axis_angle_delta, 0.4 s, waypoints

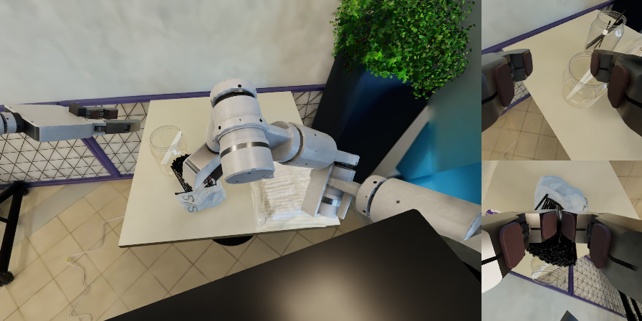R 465 -35 201, 34 14 -93, -49 87 -5, 16. L 733 167 283, 51 -62 -59, -78 -63 -1, 100. Base. Head -19 55. Camera 57 -21 820, 57 -19 -80, -32 -95 0

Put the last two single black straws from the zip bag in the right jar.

right position: 0.3 -5.1 10.7; rotation: 0.91 0.42 0.05 17.5; gripper: 1.7
left position: 0.0 0.0 0.0; rotation: 0.60 -0.16 -0.79 0.1; gripper: 10.0
base: 0.0 0.0 0.1
head: 0.1 -0.1
